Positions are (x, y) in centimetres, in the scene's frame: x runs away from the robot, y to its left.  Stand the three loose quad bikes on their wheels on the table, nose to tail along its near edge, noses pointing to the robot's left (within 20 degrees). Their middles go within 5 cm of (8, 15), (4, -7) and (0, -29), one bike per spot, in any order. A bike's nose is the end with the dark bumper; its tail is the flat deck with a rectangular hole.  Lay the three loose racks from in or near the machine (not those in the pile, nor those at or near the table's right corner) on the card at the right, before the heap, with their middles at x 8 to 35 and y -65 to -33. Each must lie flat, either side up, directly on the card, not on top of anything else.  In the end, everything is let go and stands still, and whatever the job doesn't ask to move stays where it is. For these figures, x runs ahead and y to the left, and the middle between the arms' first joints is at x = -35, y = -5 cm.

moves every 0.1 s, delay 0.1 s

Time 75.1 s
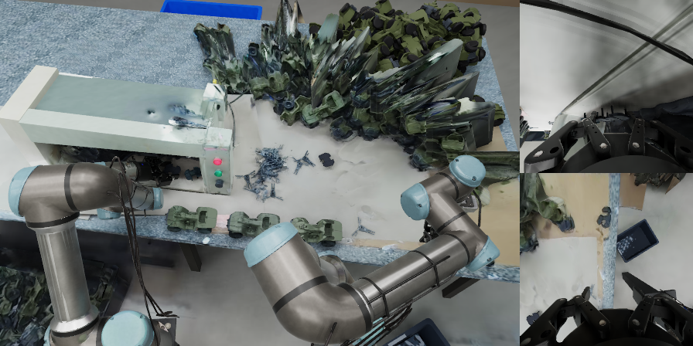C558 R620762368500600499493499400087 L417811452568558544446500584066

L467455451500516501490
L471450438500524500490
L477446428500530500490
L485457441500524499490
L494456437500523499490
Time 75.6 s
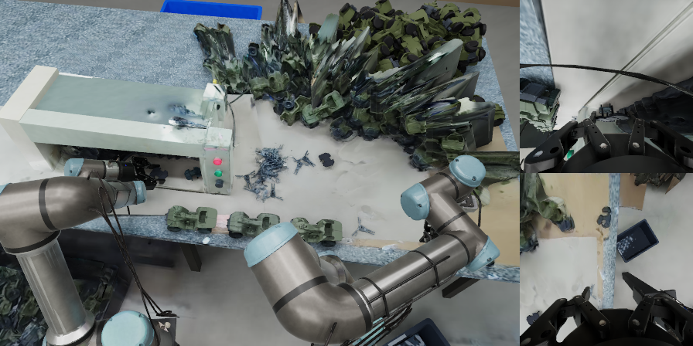C558 R620762368500600499493499400087 L410799439574560531461500592066

L500455434500521499490
L504451428501516499490
L506449422500511500490
L506460438500506500490
L504473457500503500490
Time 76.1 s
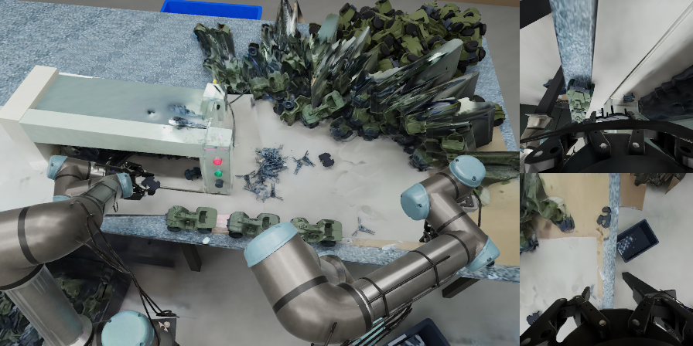C558 R620762368500600499493499400087 L410784417579559516481500598066

L503485474
L501493487
L500497493
L500498496
L500499498
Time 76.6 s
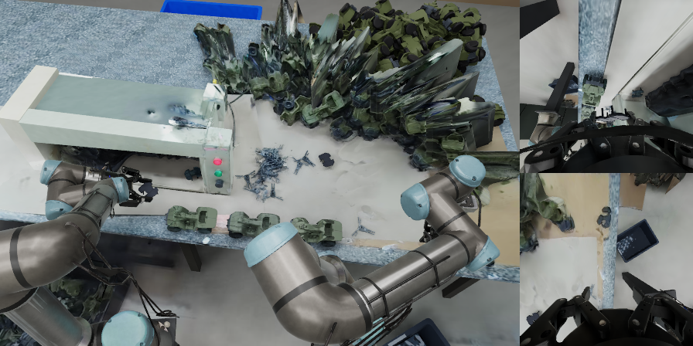C558 R620762368500600499493499400087 L410780411580559515482500598066

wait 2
L503500499
L511500499500501501490
L525500499499502503490
L541499499498503505490
L557499499498504507490
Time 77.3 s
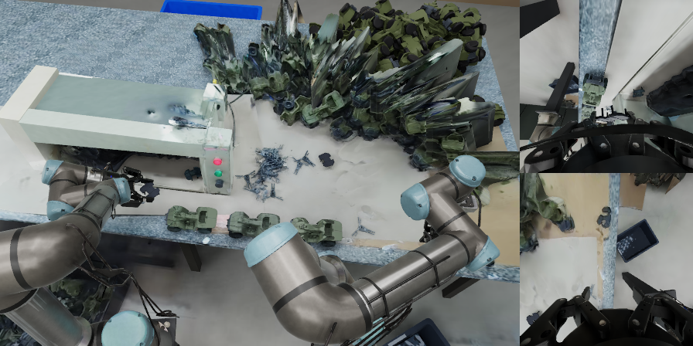C558 R620762368500600499493499400087 L413780410579560514482500598066

L573497497498504508490
L586495493499503509490
L596492488500503509490
L604488483501502508490
L608484476502500506490
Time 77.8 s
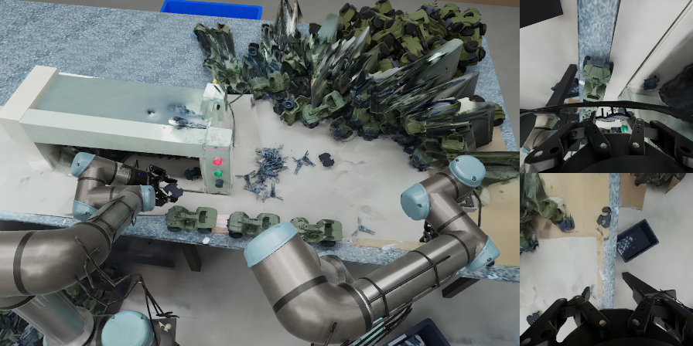C558 R620762368500600499493499400087 L435779409574566510486501599066

L610480470502499503490
L609476463503498500490
L604472457503498496490
L597470452502497494490
L588469450501497491490
